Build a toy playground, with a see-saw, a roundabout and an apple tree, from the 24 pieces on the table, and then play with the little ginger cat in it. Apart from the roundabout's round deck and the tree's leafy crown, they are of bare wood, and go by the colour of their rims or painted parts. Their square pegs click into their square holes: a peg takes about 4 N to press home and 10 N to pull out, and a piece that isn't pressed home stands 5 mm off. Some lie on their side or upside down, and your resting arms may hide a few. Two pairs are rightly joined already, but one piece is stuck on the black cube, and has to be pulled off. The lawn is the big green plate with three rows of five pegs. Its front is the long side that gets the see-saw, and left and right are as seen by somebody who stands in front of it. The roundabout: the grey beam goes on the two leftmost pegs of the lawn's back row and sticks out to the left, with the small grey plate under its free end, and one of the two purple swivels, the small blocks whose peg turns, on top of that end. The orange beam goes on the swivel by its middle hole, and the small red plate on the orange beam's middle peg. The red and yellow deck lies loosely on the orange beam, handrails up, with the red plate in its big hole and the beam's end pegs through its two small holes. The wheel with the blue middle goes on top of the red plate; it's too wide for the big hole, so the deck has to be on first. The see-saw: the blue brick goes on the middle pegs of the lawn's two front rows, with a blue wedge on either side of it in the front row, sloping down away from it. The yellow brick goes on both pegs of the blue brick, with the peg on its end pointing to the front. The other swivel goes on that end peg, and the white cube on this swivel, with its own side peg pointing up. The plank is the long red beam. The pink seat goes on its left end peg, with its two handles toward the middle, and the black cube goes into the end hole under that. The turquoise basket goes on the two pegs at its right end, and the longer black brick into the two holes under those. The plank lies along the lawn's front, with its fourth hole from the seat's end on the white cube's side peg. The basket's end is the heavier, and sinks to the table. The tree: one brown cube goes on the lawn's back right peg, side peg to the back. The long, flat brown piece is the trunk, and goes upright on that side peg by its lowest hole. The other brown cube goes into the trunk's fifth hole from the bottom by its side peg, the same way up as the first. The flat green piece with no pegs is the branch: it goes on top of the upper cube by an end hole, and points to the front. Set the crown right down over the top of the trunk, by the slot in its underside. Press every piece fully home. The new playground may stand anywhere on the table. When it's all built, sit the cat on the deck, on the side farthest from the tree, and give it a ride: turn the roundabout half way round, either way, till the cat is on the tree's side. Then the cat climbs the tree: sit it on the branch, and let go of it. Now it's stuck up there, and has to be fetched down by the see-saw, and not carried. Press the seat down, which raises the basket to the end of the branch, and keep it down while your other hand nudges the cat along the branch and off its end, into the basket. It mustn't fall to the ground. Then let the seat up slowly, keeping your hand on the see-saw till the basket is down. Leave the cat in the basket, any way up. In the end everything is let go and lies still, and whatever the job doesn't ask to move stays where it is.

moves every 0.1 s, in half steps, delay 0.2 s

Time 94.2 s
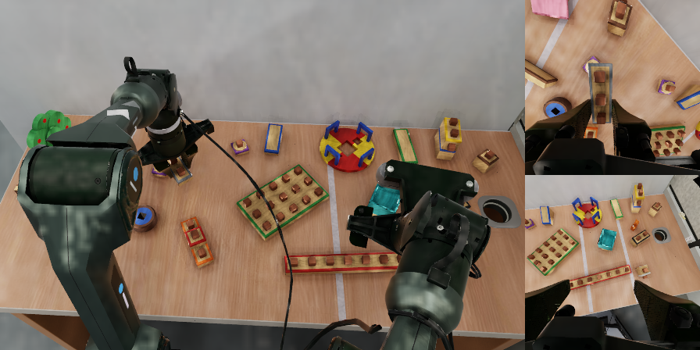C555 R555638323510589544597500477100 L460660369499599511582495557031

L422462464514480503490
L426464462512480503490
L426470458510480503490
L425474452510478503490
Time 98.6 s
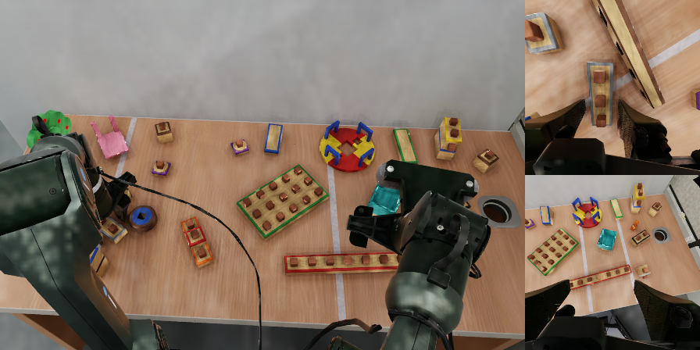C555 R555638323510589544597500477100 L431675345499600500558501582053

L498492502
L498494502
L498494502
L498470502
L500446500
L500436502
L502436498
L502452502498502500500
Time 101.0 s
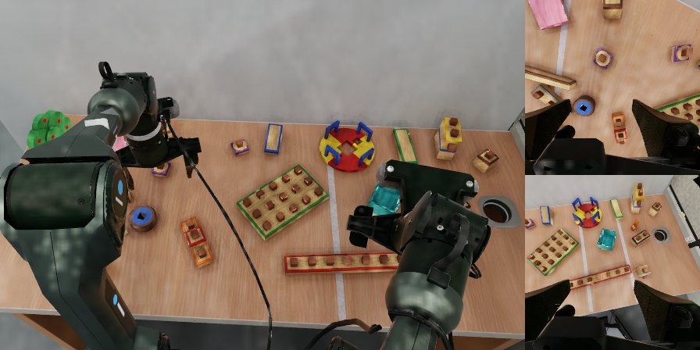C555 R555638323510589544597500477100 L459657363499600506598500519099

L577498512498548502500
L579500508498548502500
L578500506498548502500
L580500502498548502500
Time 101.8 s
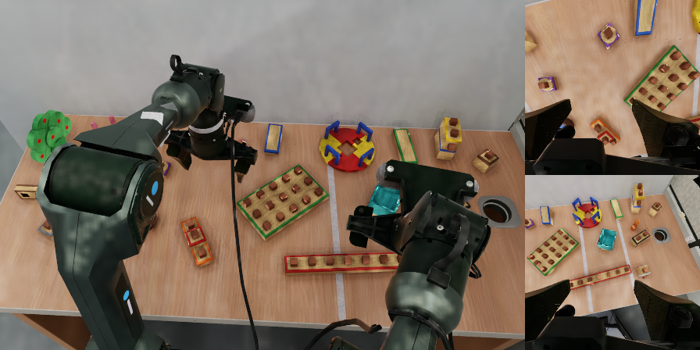C555 R555638323510589544597500477100 L484658367501600507594501466099

L583506488496548504500
L583510484496548504500
L575510480498544502500
L555508483498532502500
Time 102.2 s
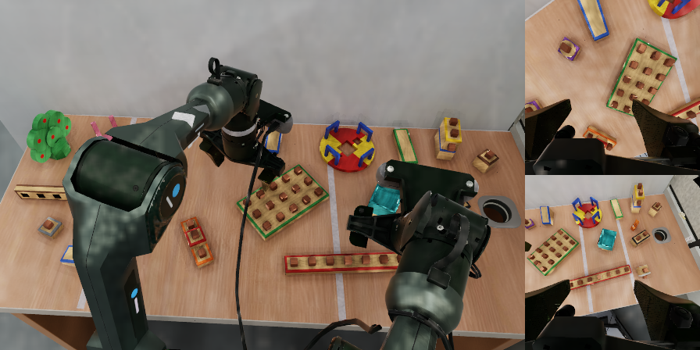C555 R555638323510589544597500477100 L498659366502600505582501442099

L545508486498526502500
L539508488498522502500
L537508488496522504500
L533508488496520504500
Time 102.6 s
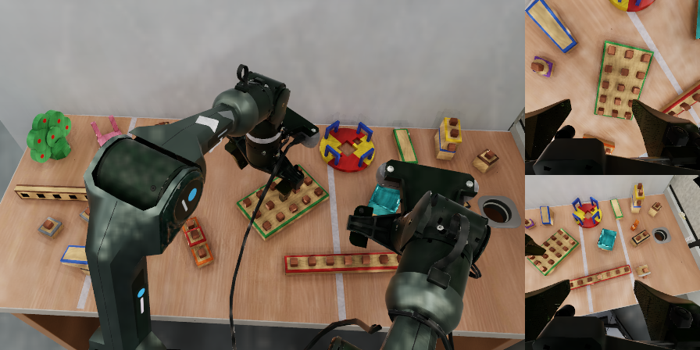C555 R555638323510589544597500477100 L506661363502600504571501430099

L524504491498514502500
L518506491498510502500
L514506493496510502500
L516510493496510504500
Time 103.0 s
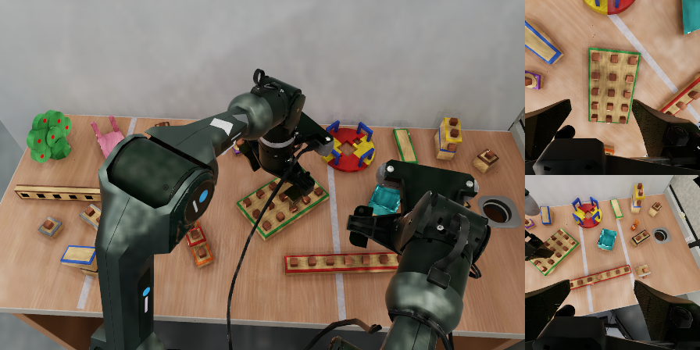C555 R555638323510589544597500477100 L510662362502600503565501424099

L516510491496510504500
L517510489496510504500
L512506491496508502500
L508502496
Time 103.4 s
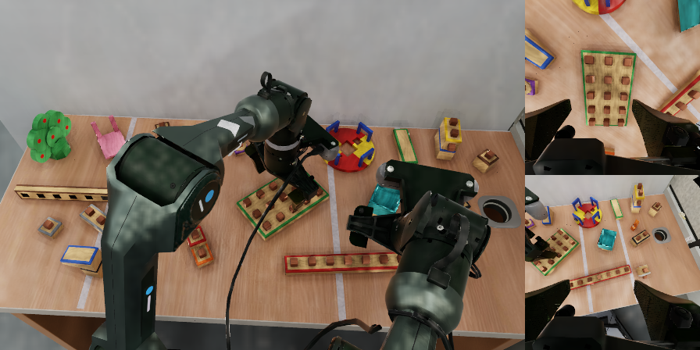C555 R555638323510589544597500477100 L512664362501600502561501421099

L504498496
L502498496
L502498496
L502498496
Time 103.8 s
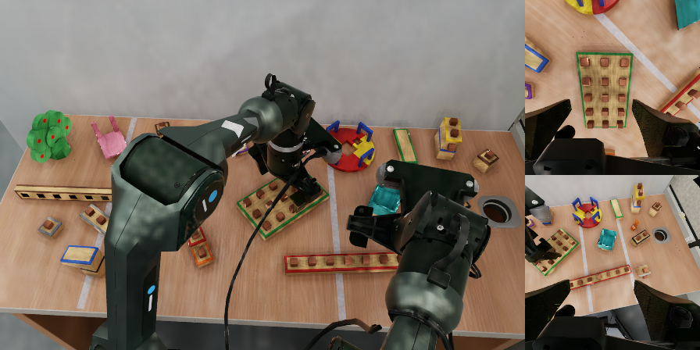C555 R555638323510589544597500477100 L513665362501600502560501420099

L502498496
hold
hold
hold
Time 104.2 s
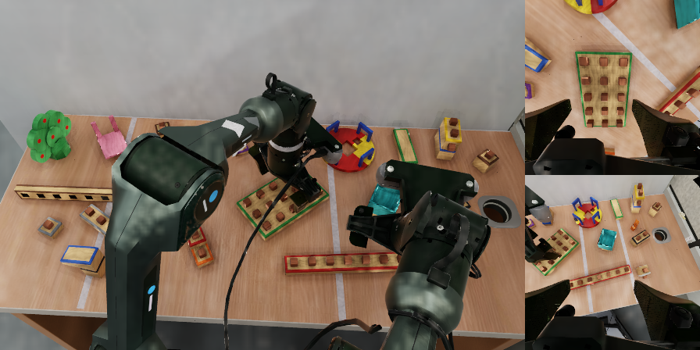C555 R555638323510589544597500477100 L513664361501600501559500420099

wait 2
L502516500
L504530500
L504534498498500498500
L504534500
L502530500
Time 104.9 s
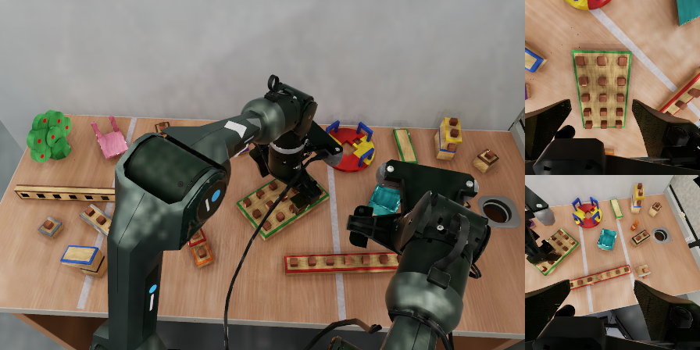C555 R555638323510589544597500477100 L513667361500600499559500419099

L502526502
L502524502
L502520502
L502520502
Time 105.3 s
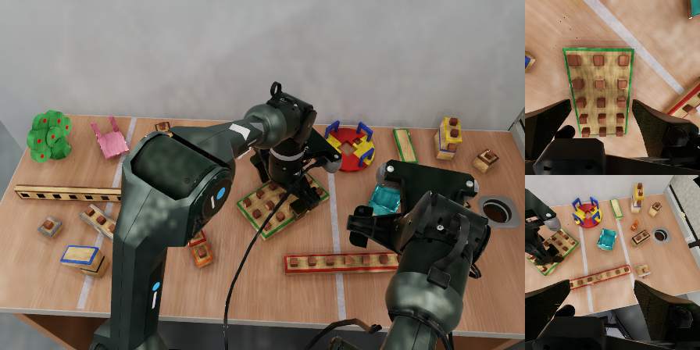C555 R555638323510589544597500477100 L513671361500600499559499419099

L500520500
L500518500
L500514500
L502508502
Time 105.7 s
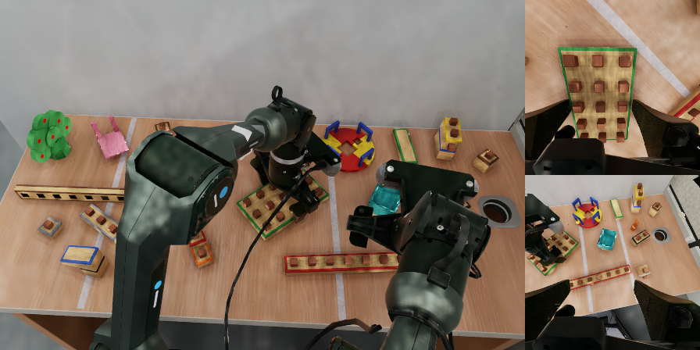C555 R555638323510589544597500477100 L513673361500600499558499419099

L502506502502498498460
L500506502502498498460
L500504500502498498460
L502504500502498498460
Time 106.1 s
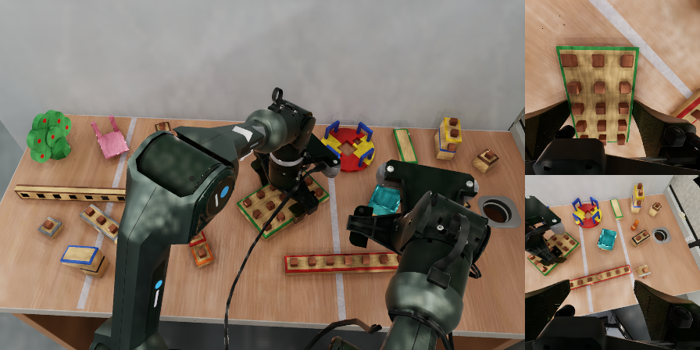C555 R555638323510589544597500477100 L513674361500600499558499419095

L502504500502498498460
L500504500
L502504500
L500506500
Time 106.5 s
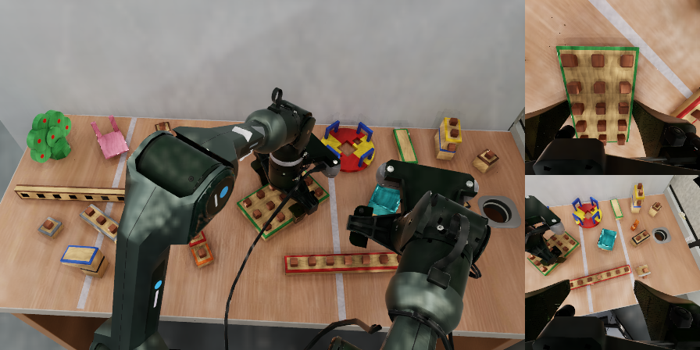C555 R555638323510589544597500477100 L513674361500600500558500419095

L500506500
L500504500
L500504500
hold
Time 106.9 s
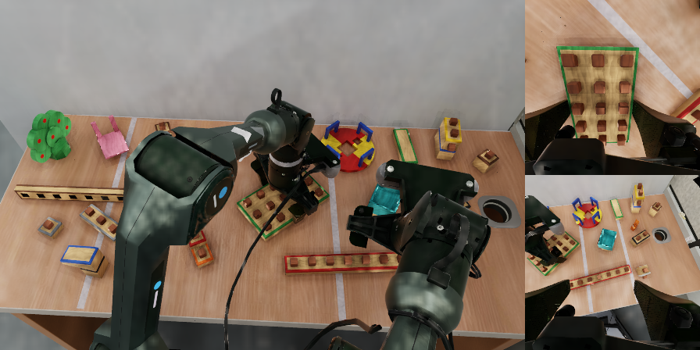C555 R555638323510589544597500477100 L513674361501600500558500419095

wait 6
L500482500
L500458500
L494446502502502498490
L490434505506506496490
L482432507510516495490
L476434507510524495490
L464446504506534500490
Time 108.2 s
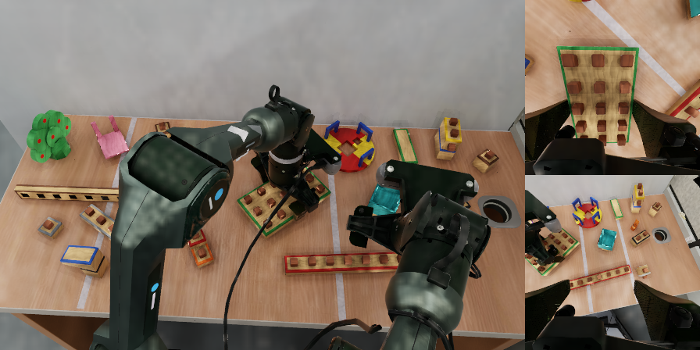C555 R555638323510589544597500477100 L514669361503600503556501417095

L458454502504542502490
L454462502504548504490
L452468501502550504490
L452476501500550506490
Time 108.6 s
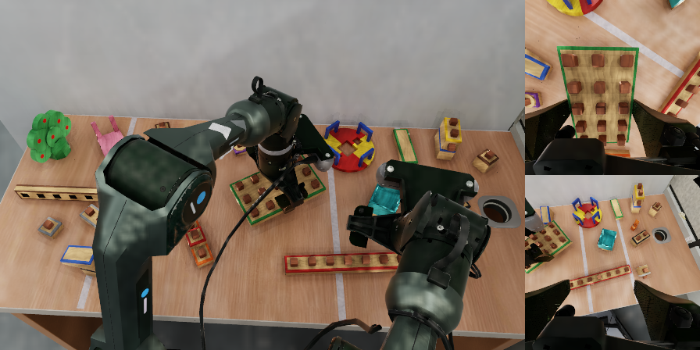C555 R555638323510589544597500477100 L509664362505600506538503408095

L454480500500550506490
L454484498498550506490
L454488498498550506490
L454494496498550504490
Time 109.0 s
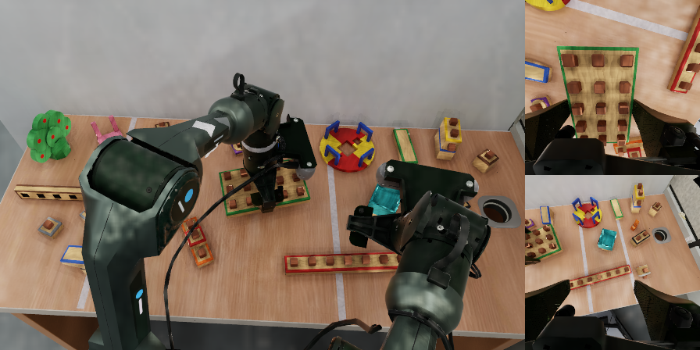C555 R555638323510589544597500477100 L502664363504600504512503401095

L456500496498548504490
L460504496496544504490
L466506500498540502490
L474510501500530502490
